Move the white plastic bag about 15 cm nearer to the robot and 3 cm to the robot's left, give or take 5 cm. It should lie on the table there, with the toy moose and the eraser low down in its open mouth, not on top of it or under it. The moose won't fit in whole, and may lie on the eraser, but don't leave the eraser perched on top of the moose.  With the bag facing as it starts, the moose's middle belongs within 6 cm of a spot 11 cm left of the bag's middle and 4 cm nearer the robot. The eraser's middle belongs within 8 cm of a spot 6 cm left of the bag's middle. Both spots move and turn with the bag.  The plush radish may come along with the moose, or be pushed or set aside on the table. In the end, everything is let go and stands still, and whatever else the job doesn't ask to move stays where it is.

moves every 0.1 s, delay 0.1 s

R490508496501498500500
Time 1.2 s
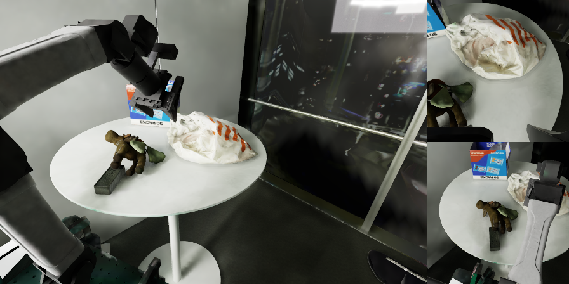C526 R469549390529566570592500462074

R480515492501495500500
R469527485500493500500
R466534484499493500500
R468537485498494501500
R471538485497495501500
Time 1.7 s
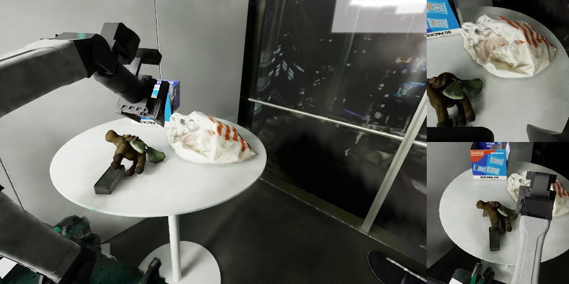C526 R458554386523560576596500471074

R472539485497495501500
R471539485497495501500
R471540485498495500500
R472541485498496500500
R474542485497496500500
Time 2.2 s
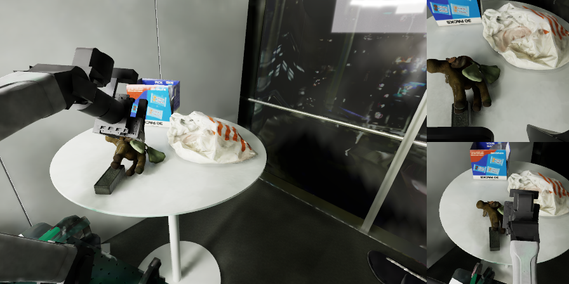C526 R445564381514558581599499483074

R475542485497497500500
R475543485497497500500
R475543485497497500500
R477542486498497500500
R480540487498498499500
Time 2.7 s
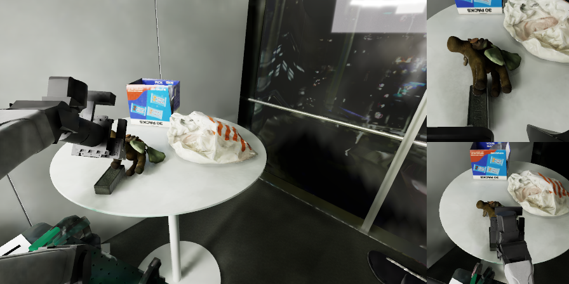C526 R432576376505555583600500495074

R485538487497499499500
R489534489497500499500
R495527492496502499500
R496524493496502499500
R496523494497502499500
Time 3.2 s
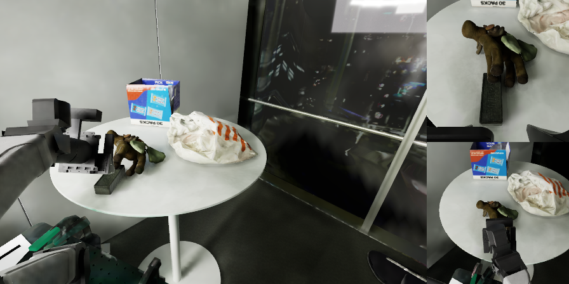C526 R425583373501554584600499499074

R496524494497501498500
R497523494497501498500
R498522494497501498500
R498522494496501499500
R498522494496501499500
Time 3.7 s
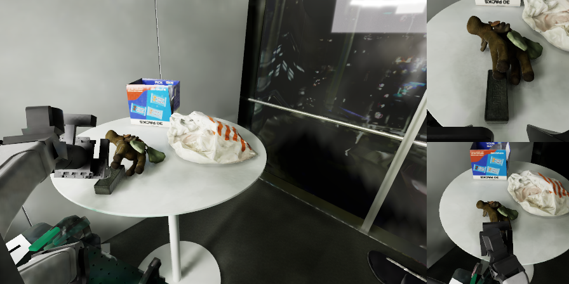C526 R423587372499554584600499502074

R498521494496501499500
R500519495497501499500
R502517496497502499500
R503516496496502498500
R502516496496502498500
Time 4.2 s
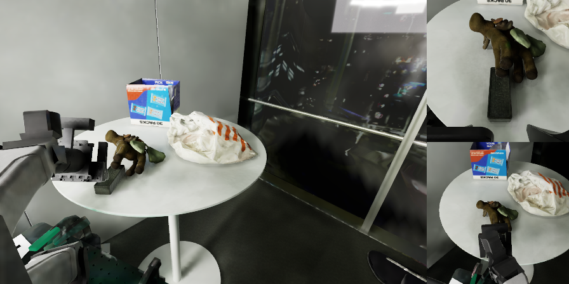C526 R422588372499553585600499502074

R502516496496501498500
R502516496496501498500
R502513497496501499500
R501508498
R501505499
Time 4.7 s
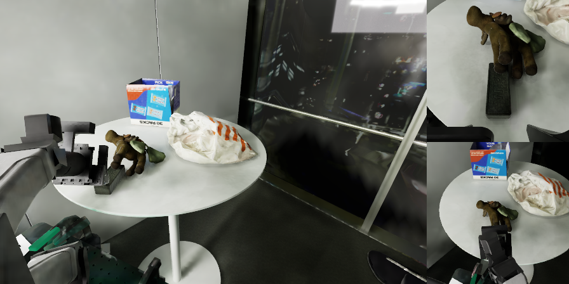C526 R422591371500555583600498501074

R501504499
R501502499
hold
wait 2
R499508510
R498515521
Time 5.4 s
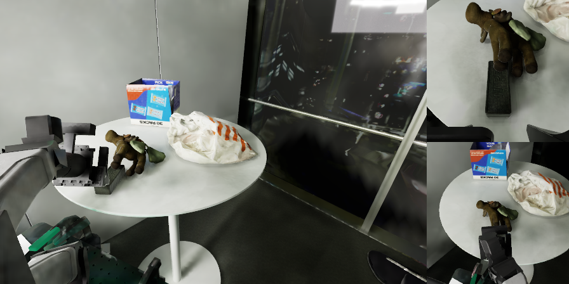C526 R422591372500555583600498501074

R498521525
R499523521
R499518516499498499500
R498513513
R498512509
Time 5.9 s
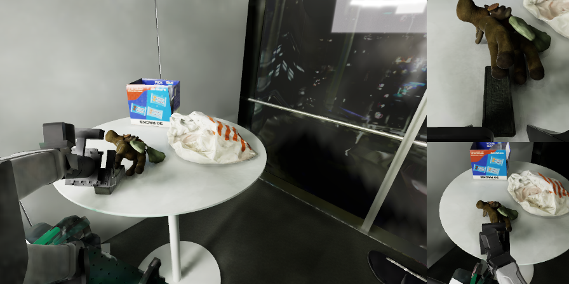C526 R421599381502555583600498498074

R500512506
R500508504
R500506503
R499506504
R500507504
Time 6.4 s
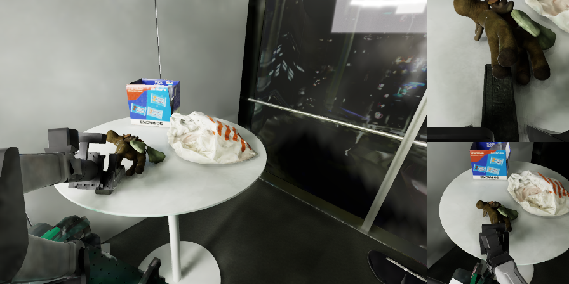C526 R421603383502556583600498499074

R500509504
R500508503
R500504502
R500501502
R500499502
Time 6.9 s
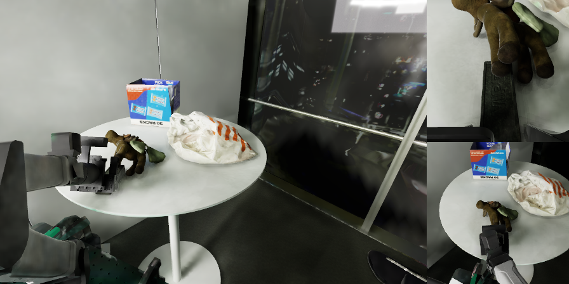C526 R421606383502556583600498499074

R500499502
R500499502
hold
R499500501500499500460
R499501500500499500460
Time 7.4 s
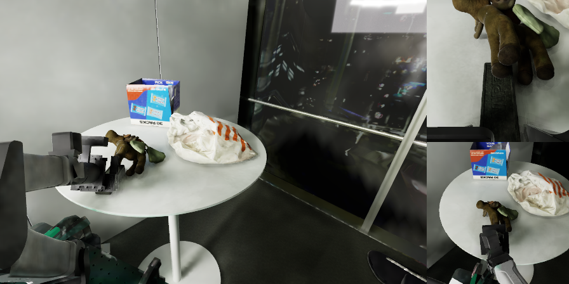C526 R421606384501556583600498500059

R500501500500500500460
R500500500500500500460
R501500500500500500460
R500500500500500500460
R500500500500500500460
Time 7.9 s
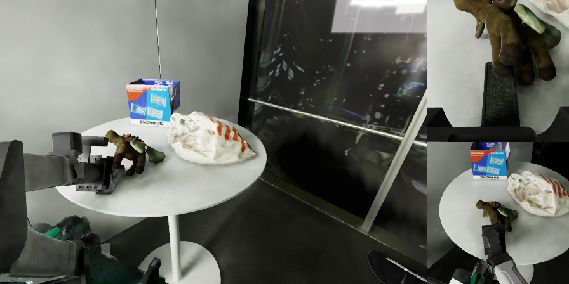C526 R421606384501556583600498500043

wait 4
R500500488
R500500475
R500501464
R500501461
R502500462
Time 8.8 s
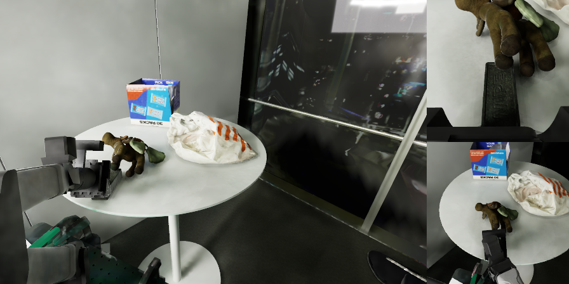C526 R421606376499556583600498503043

R504499462500504500490
R516488473500508500490
R527477483501511501490
R538459496503514501490
R543445505504514502490
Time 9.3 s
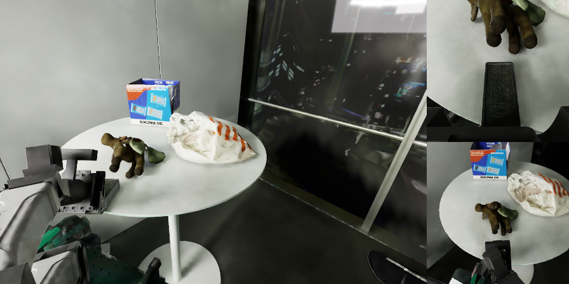C526 R429604361508560580600496493043

R537437522506511502490
R530440532505508501490
R517458538501505501490
R508468541502504501490
R505471543503505501490
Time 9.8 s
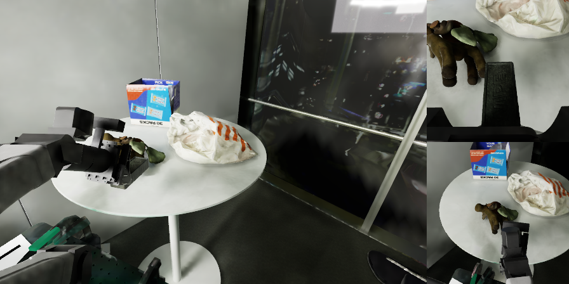C526 R443588371522559578597497475043

R504476529504504501490
R505474531505506501490
R506473535505508500490
R507472545505510500490
R506476532505509500490
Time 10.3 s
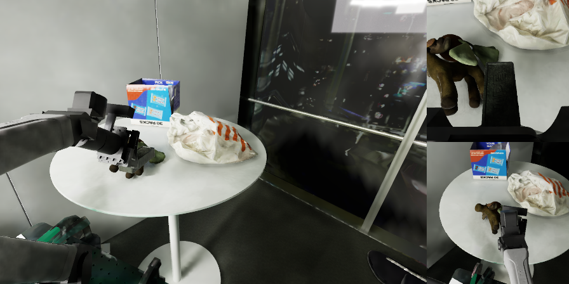C526 R444584387525561575596496471043

R506476532506509500490
R507475537505510500490
R507473546505511500490
R505477534505509500490
R505479533506509500490
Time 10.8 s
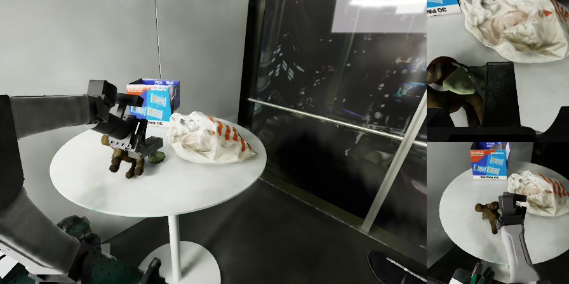C526 R446581400532562572592496462043

R506480538506510500490
R506481547505511500490
R505483534505509500490
R505485534505509499490
R505487538505510499490
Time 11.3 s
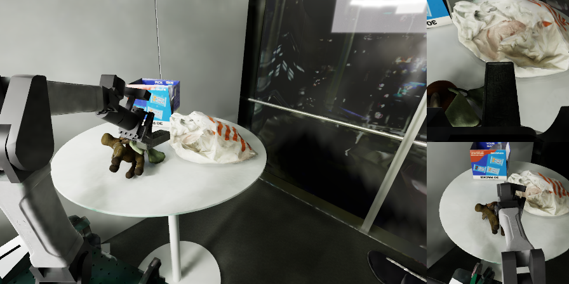C526 R448580413539561569589496454043

R505489546505511499490
R503492532504509500490
R503493531504509500490
R503493536504509500490
R504495545504510500490
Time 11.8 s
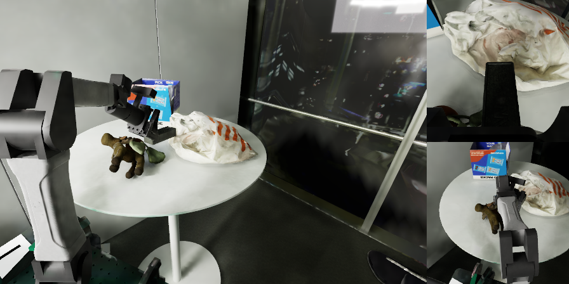C526 R450581428546560565584496445043

R502497531503508500490
R503499531503508499490
R503496532503509499490
R503495536504509499490
R502497530504508499490
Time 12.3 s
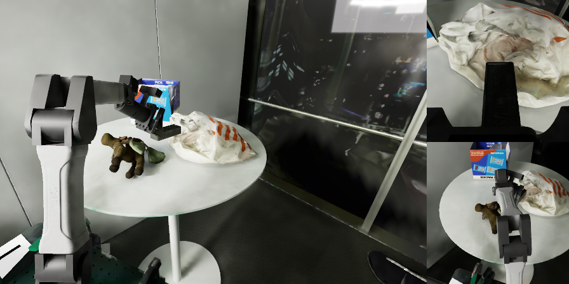C526 R452585441551561561579495439043

R501495521504506499490
R501494518504506499490
R500492517504505499490
R500493517504505500490
R500495514503505500490
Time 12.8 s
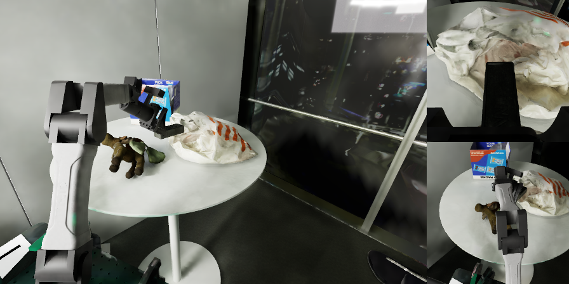C526 R452587447554560559576496435043

R500496513502504499490
R499495513503504499490
R499495513503504499490
R500495513503504499490
R499494510503503499490
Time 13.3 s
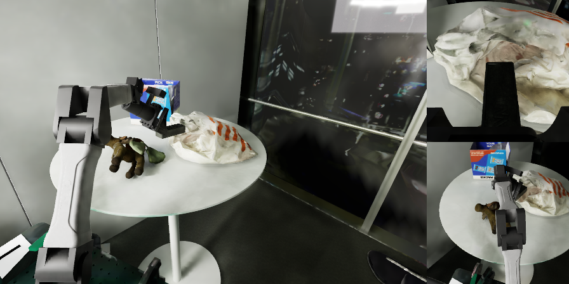C526 R453588451555561557574496433043

R499494507503503499490
R499493505502503499490
R499492505502502499490
R498493505503502499490
R498494504503502499490
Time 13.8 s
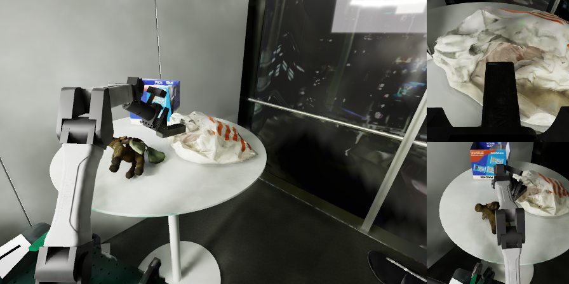C526 R453588452556560557573496432043

R498495504
R497495504
R497497502
hold
hold
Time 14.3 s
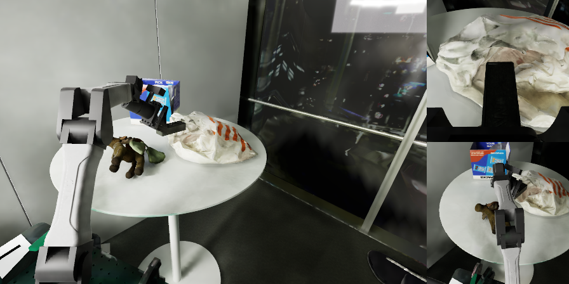C526 R453586453558558557572497431043

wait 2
R503513504
R506524509
R509535513499501500490
R511545512497501499490
R517541513496501499490
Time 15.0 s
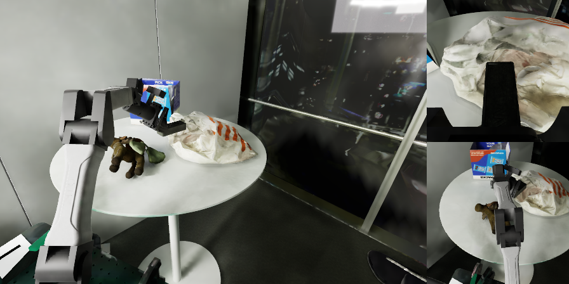C526 R452590458558556560572500431043

R524532513495501499490
R529518516497501499490
R528504518
R521496514
R515497512
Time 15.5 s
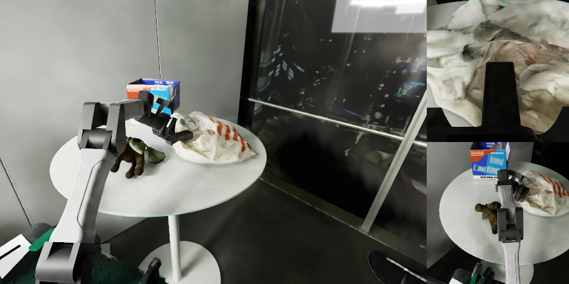C526 R461600465561557556569497428044

R512502510499497501490
R511507509498497501490
R511509507498498501490
R511509506
R510508505
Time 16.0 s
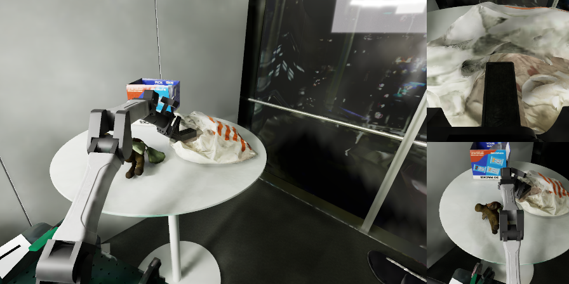C526 R464602468560557556570497428044

R509507504
R509507503
R507506502
R506504502
R506502501
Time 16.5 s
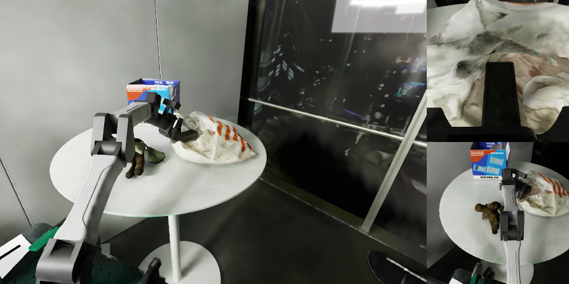C526 R465603469560557556570497428044

R505502501
R505502500499498501519
R505502500499498501519
R505502500499498501518
R503501500
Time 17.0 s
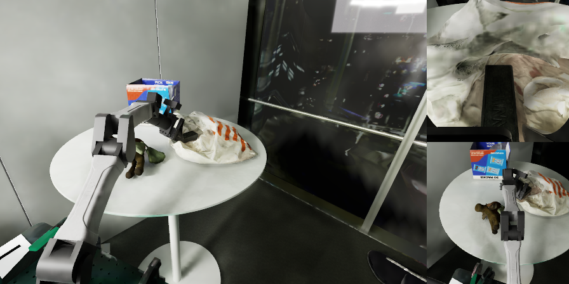C526 R466604470559557556570497429062

hold
hold
hold
hold
hold
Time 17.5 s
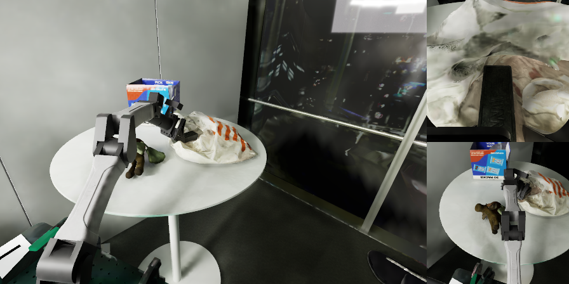C526 R466604470558558557571497430062

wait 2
R497488498502500498500
R495475495504500496500
R491463489504499495500
R488444484506499495500
R479428478508494497500
R472422472509490499500
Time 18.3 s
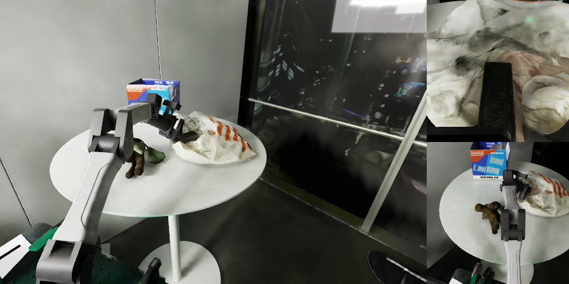C526 R465602467558557558573496431062

R470433466507487500511
R469447465506486502511
R470464464503485503505
R470478462501485504500
R471484460501484504500
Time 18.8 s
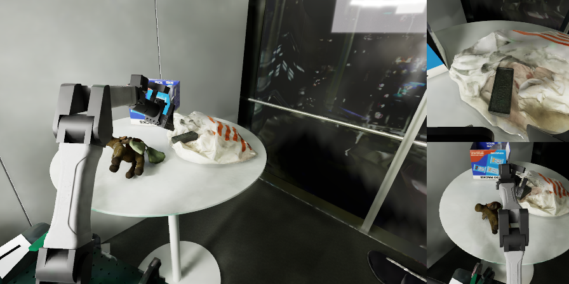C526 R455583455548553570582501442073

R471485458502484504500
R472484457503485504500
R472484456504485503500
R473486456504485503500
R473489456503485504500
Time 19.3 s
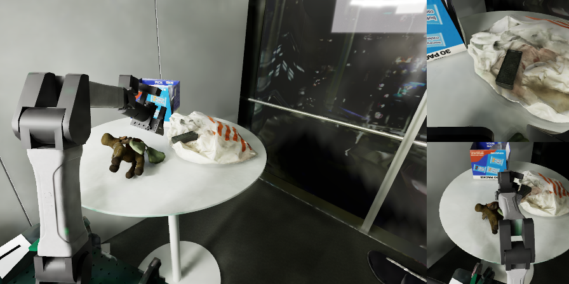C526 R446581438532554578591506459073

R473491456502484504500
R473492456503485504500
R472493456503484504500
R472494455503485504500
R473495456503485504500
